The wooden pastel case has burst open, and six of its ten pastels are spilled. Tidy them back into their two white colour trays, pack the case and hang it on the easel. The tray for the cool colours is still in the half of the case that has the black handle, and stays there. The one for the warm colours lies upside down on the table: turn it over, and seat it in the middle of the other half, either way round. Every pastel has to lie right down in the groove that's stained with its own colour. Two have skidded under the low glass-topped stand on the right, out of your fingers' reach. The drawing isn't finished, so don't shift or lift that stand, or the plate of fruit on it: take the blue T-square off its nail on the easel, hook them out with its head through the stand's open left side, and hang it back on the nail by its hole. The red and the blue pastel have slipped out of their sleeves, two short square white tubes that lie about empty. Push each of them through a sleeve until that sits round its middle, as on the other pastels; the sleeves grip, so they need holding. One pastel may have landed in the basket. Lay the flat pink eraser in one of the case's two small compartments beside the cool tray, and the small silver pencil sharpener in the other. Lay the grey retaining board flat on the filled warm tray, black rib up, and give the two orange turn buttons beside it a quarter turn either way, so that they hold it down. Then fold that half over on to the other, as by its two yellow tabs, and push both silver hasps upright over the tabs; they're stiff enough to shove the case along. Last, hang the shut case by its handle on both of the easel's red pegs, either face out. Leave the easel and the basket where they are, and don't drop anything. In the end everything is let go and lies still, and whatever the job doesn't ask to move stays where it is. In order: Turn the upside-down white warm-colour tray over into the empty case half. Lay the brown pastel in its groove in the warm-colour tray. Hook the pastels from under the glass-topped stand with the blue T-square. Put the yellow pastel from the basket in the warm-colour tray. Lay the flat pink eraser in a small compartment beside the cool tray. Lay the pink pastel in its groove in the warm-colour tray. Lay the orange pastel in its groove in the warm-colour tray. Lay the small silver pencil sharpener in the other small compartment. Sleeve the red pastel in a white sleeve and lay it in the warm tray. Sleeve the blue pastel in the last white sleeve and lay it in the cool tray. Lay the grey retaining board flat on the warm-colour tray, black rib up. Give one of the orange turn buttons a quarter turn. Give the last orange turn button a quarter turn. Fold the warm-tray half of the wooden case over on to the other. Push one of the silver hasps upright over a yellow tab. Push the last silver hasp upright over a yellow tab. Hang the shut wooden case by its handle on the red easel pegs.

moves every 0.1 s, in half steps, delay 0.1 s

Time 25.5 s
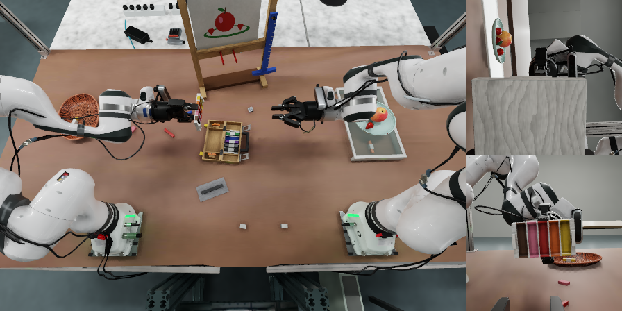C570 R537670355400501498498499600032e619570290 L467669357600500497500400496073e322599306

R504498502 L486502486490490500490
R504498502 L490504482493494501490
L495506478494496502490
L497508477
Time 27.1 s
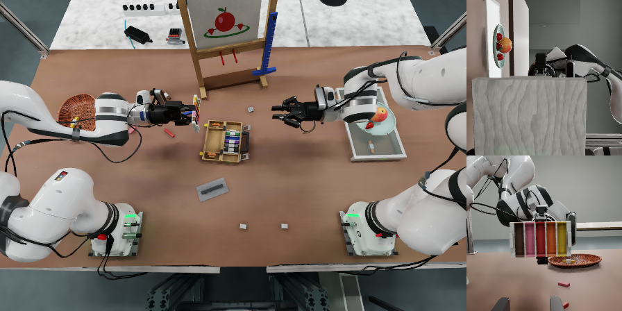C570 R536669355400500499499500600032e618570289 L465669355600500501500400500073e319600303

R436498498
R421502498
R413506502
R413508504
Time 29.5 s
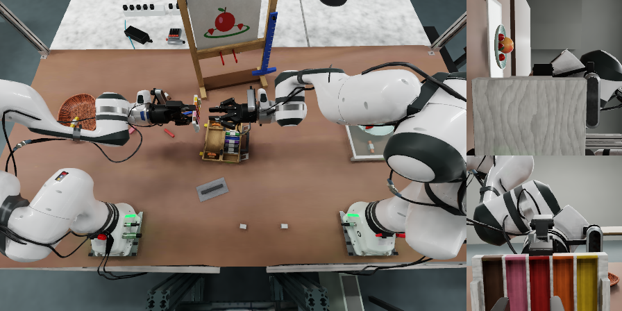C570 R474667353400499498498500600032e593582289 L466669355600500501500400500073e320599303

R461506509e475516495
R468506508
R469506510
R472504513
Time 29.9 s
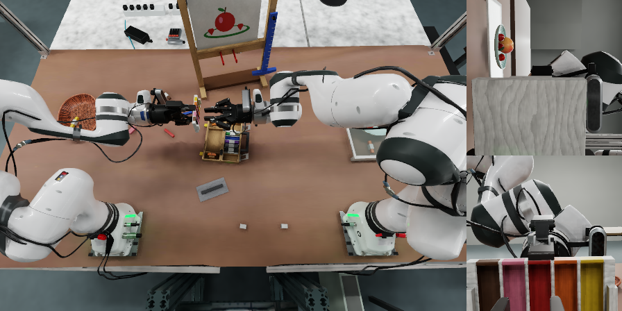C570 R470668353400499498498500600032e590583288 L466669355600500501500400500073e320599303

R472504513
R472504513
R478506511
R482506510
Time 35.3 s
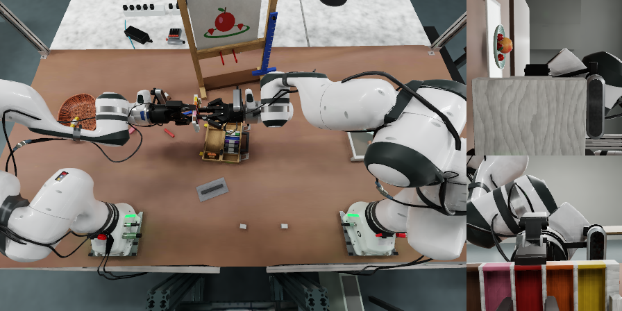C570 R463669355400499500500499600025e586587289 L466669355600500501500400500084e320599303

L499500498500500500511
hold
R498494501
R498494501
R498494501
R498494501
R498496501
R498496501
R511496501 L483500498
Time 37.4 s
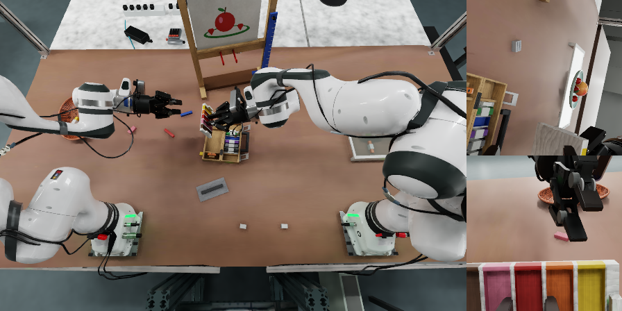C570 R472684354412548504505501600025e589582282 L441683374588544515540412525049e338577291

R498564510502506446490 L453546591485484554500
R495570512502506446490 L451546595485484554500
R493576516504506445490 L447542599486482553500
R491578518505506447490 L448536600488482551500
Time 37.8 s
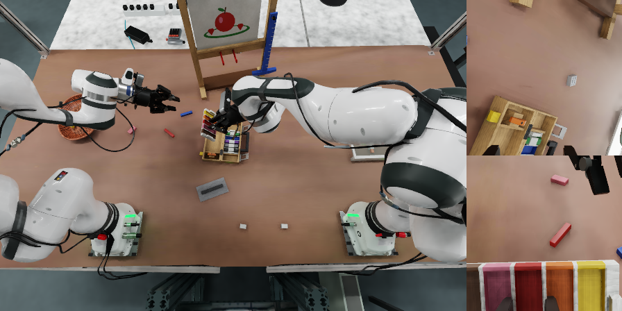C570 R474692353429571504507501600025e585584278 L434692384572567515559429539049e353571293

R491578518505506447490 L449532599488482551500
R490576519506506448490 L451532598488482549500
R491574520506506448490 L451534598487480547500
R491574518505504447490 L451538595487480544500
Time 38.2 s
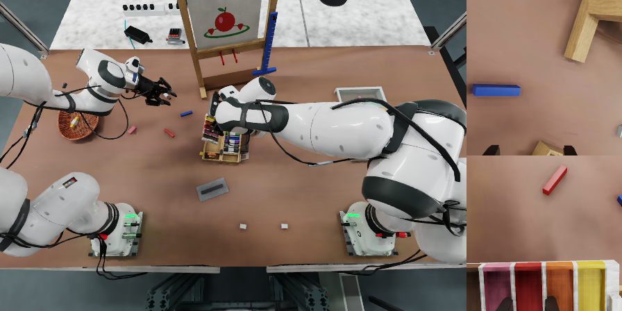C570 R474700353448585506510499599025e578589275 L426697394553584514570448549049e363571297

R493574516505504447490 L451544592487482544500
R491572518505504449490 L455550589484482544500
R490572519506502451490 L458558587482484541500
R490568519506500466490 L459568588479484541500
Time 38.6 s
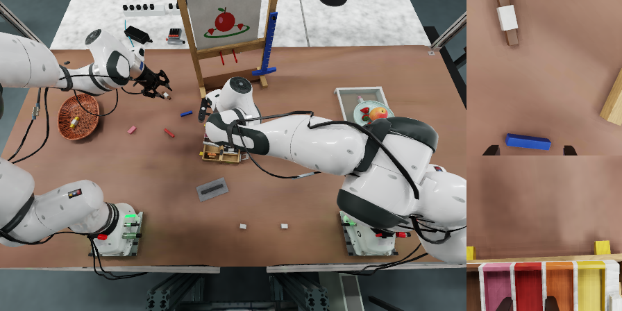C570 R475708353472596506512498599025e571597272 L417699405528595512574470560049e369574303

R490564519506498479490e463564512 L462576586479486538500
R494552518507498489490 L473574571483490527500
R499540514504498492490 L480576563485492526500
R496528514 L479576553486494524500
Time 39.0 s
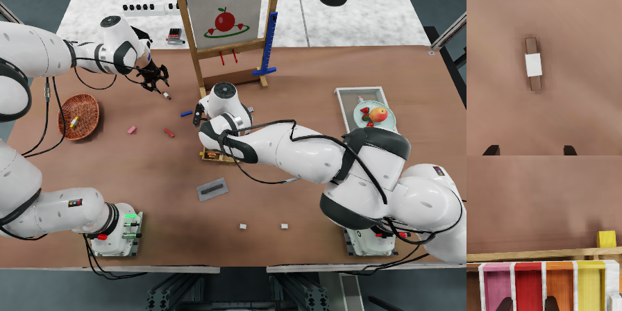C570 R475715354479597508513495599025e566604272 L412704414511599506572488568049e374579311

R493522511 L480572548486494524500
R492520509 L486564540490496519500
R494520508 L491562533493500514500
R494520508 L493562526495502509500
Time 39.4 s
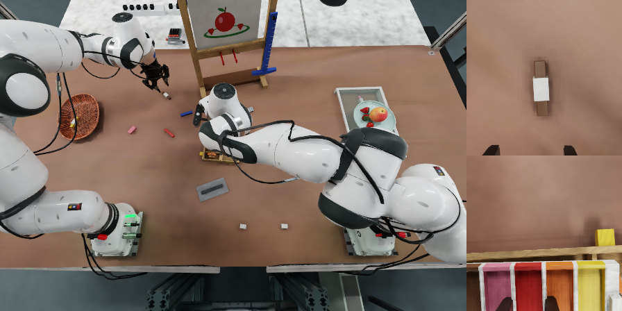C570 R474715355479598508513495599025e566605272 L410708418503600502570497571049e376584317

R494520508 L491562520495504507500
R494520508 L491562518497504505500
R495518507 L493558516497504505500
R495512507 L496560514498506507500
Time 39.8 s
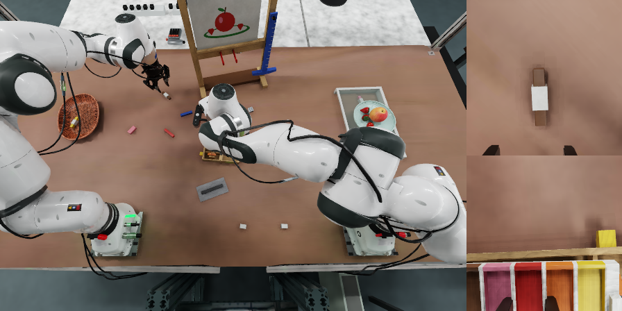C570 R474717355480598508512494599025e566606273 L409710419502600501569498572049e376586318

R497506503 L499560514498506507500
L499556514499506506500
R499496498 L500552516498504504500
R500496497 L500548516499504506500
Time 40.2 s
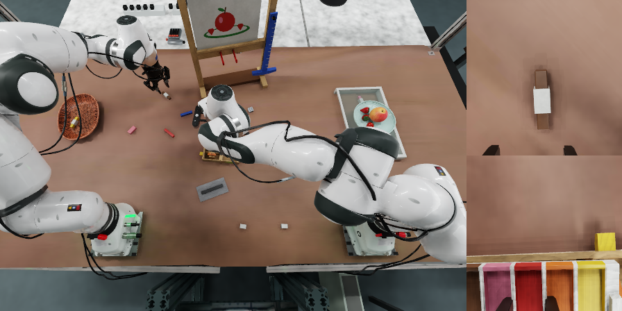C570 R473718356481598508511494599025e565607274 L409712419502600500570499572049e376587319

R503496497 L500548516499504506500
R503498497 L500546516499506506500
R503498497 L500546516499506506500
R503498497 L503544513
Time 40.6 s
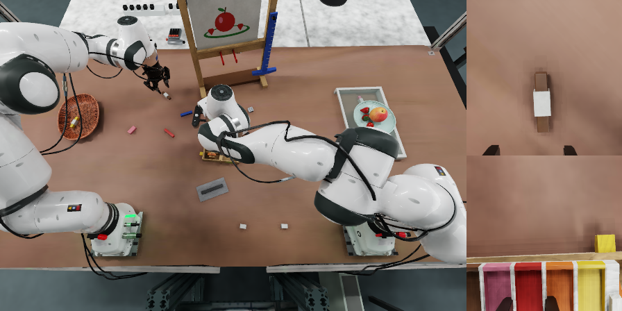C570 R473718356480598508511494599025e565607274 L408713420500600500570500571049e377588320

R503498497 L503536510
R503498497 L502524506
R503498497 L500508503
R503498497 L497496500
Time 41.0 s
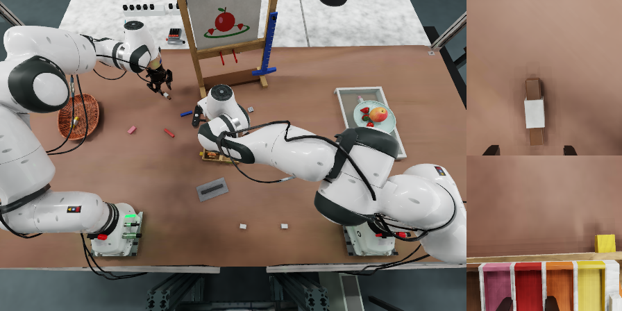C570 R473718356480598508511494599025e565607274 L409719422499600500571501570049e378592323

R503498497 L497490497
R503498497 L498490494
R503498497 L496492493
R503498497 L498492491
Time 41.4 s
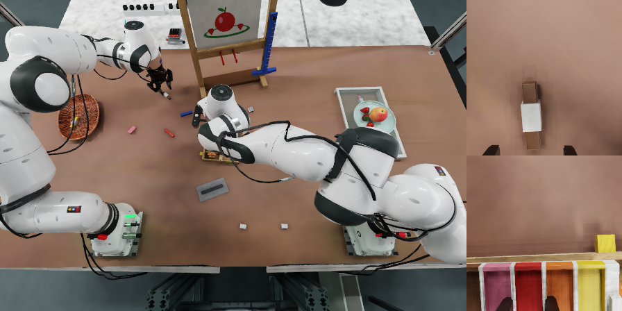C570 R473718356480598508511494599025e565607274 L409718422499600500571500570049e378592324

R503498497 L498492491
R503498497 L497494490
R503498497 L497496490
R503498497 L495500488
R503498497 L497500490
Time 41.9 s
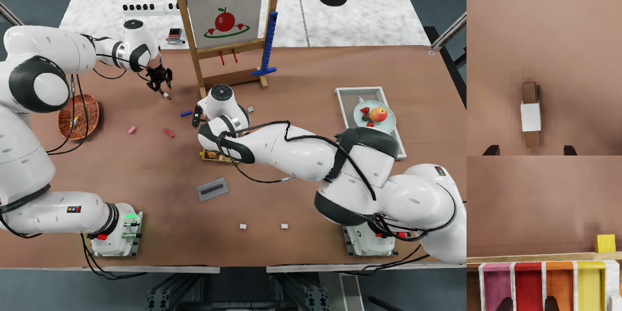C570 R473718356480598508512494599025e565607274 L409718422499600500571500570049e378591323

R503498497 L498500491
L499500496
hold
hold
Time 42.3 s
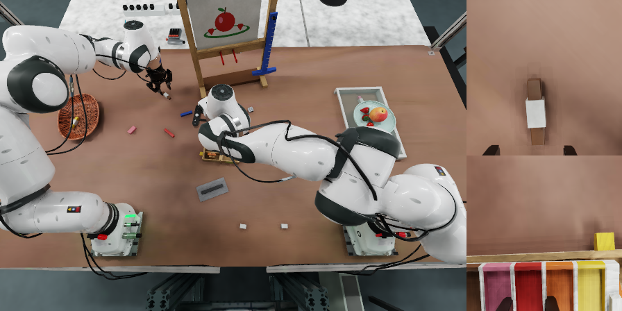C570 R474718356480598508512494599025e565607274 L409718421499600500571501570049e378591323

hold
hold
hold
hold
hold
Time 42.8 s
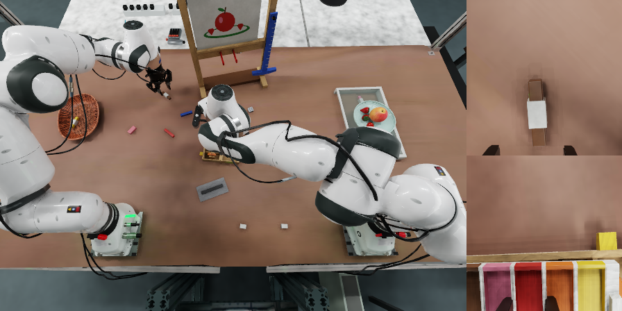C570 R474718355480598508512494599025e565607273 L408718421499600500571501570049e377591323

hold
R498504501 L495510507500496497500
R495510504 L489522515500494497500
R495520504 L484534521500490497500
R495530504 L482546525500488497500
R497536503 L489552527500490497500
R495540504 L497554531503494497500
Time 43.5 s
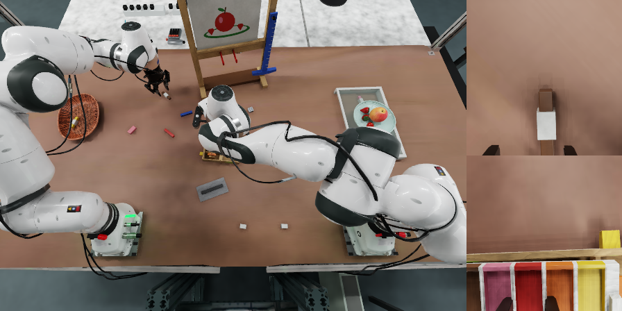C570 R475720354481598507512495599025e565607273 L404721421499600499568502573049e376593324

R497534503 L504554530
R498526501 L509552529
R502522499 L507546528
R506520492 L507538528
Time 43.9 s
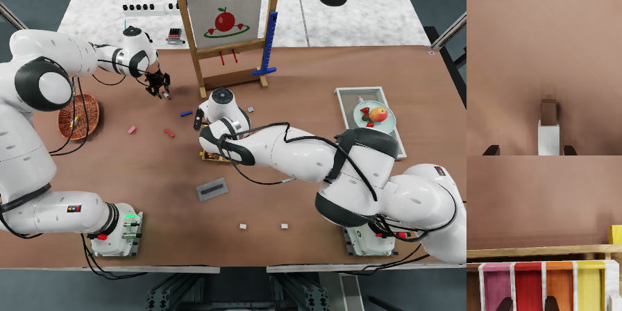C570 R475721353481598507512495599025e565607273 L404726421500600499567501574049e376595326

R508522494 L504528527
R508526494 L504520527
R507528496 L504516527
R507532496 L506516526
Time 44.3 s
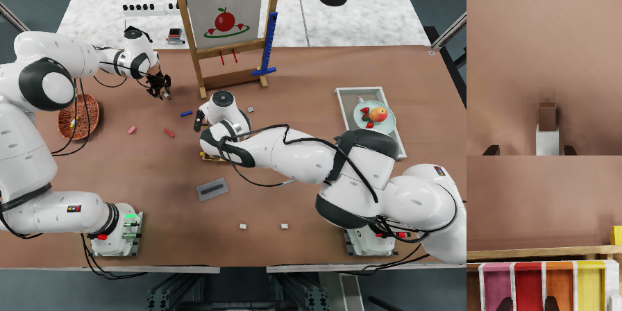C570 R475722353481598509512493599025e565607272 L404728422500600499567501574049e376597327

R507536496 L505516525
R506538498499500498490 L505516522
R506540498496500495490 L504514515
R506540498495500491490 L502508509
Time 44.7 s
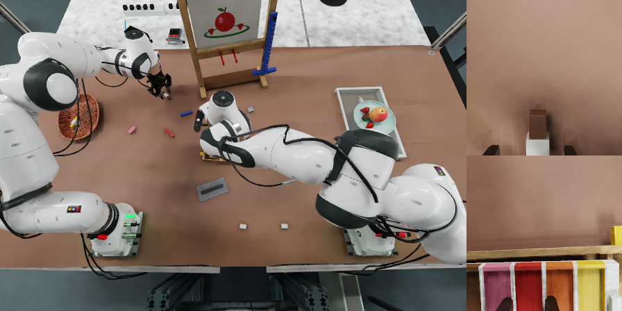C570 R475722353481598509511494599025e565607272 L405730424500600500567500574049e377598328

R504542499494500489490 L501502504
R503544500493500485490 L498496501
R499542508494500484490 L496494498
R496540514494500484490 L497494497
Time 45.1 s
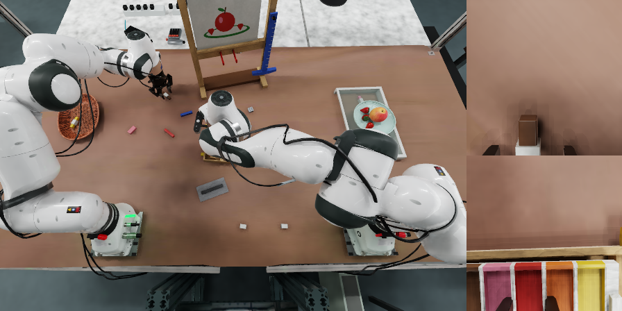C570 R476723351485599505511496599025e565608273 L405731425500600501567499574049e377599329

R496542517496500485490 L496496495
R494542518497500484490 L498496494
R494542518497500484490 L498496494
R494542518497500484490 L498496494
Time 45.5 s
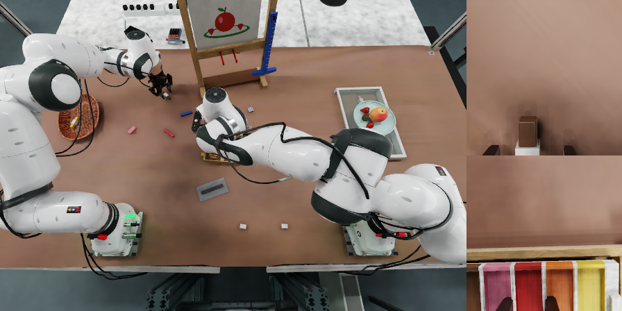C570 R476723351491600501510500599025e564611275 L405730425500600501567499574049e377599329

R494540518500500487490 L498496494
R494538518501500492490 L498496494
R494538518503500495490 L498496494
R494538518503500495490 L498496494
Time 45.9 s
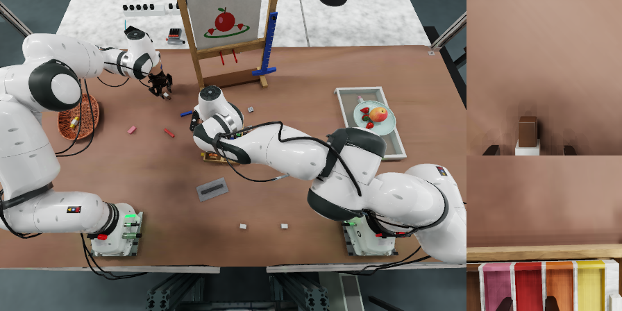C570 R476724351493600500510501600025e563613277 L405730425500600501567499574049e377599329

R494538518505500496490 L498496494
R494536518505500496490 L498498494
R494536518 L498498494
R496530517 L498500494
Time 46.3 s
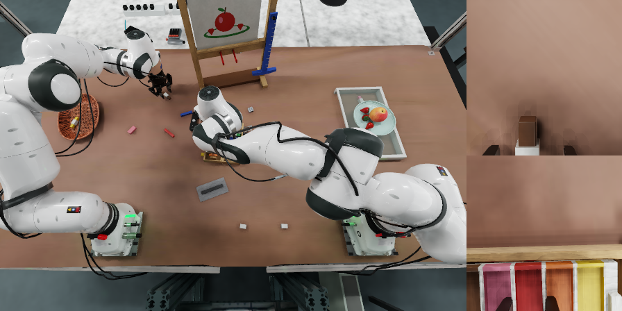C570 R475726351495600500510501599025e562615277 L405730425500600501567499574049e377599329

R496526517 L498500494
R495516512
R495514509
R496514508
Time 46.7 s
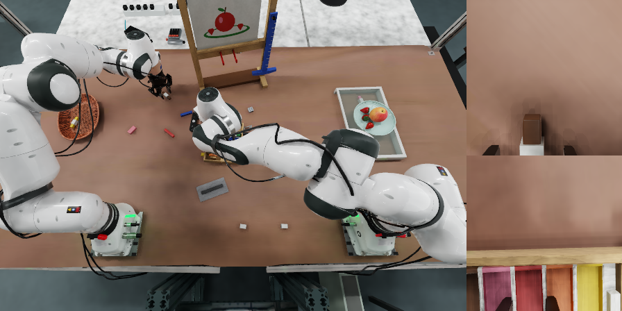C570 R475727352496600500510500599025e562616277 L405730425500600501567500574049e377599328

R496514508
R496514508
R496514508
R496514508
R496514508
R496514508
R496514508
R496514508
R496514508503500500514 L501500502499500498460
R496514508 L501500502499500498460
R496514508 L501500502499500498460
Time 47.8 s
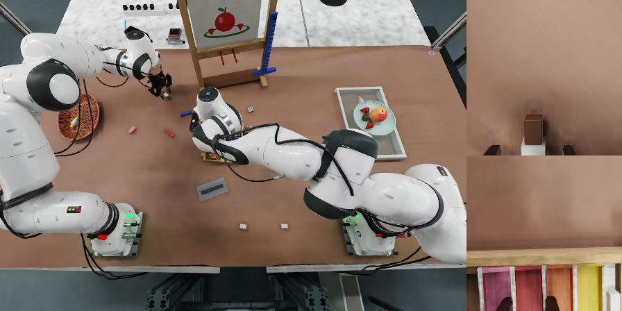C570 R476727352496600501510499599035e562617278 L405730424500600500567500574023e377598328

R495512507 L503500503499500498471
R494508499501500502490 L504500502499500498484
R495508497500500500491 L504500502500500500484
R495508497500500500491 L505500503500500500484
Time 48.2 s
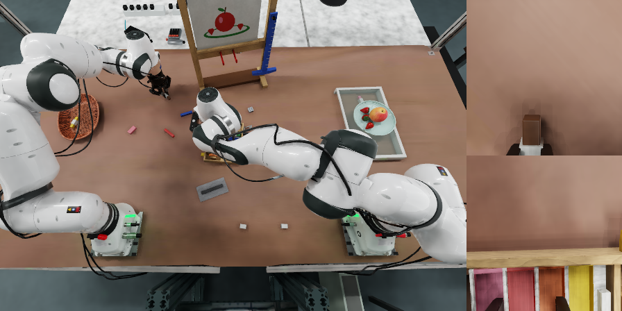C570 R475728353496600502510499599030e561618278 L405730424500600500567500574017e377598328

R497506497 L504500505
R496504498 L503500503
R492492496 L501500504
R491484495
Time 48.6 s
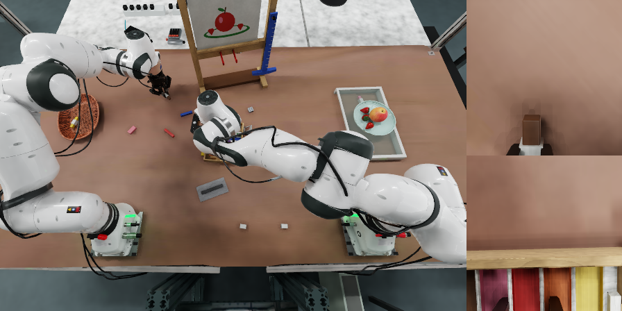C570 R476730354497600502510498599030e561619278 L405730424500600500567500574017e377598328

R491484495
R493484495
R496486495
R499482496 L501488502
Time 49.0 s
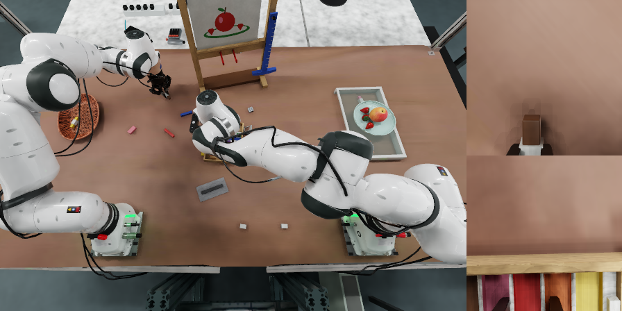C570 R475729354496600503510498599030e561619278 L405730425500600500567500574017e377598328

R502476496 L501474502
R503470495 L504448499
R503466495 L505426493
R513454500500504503516 L512416483
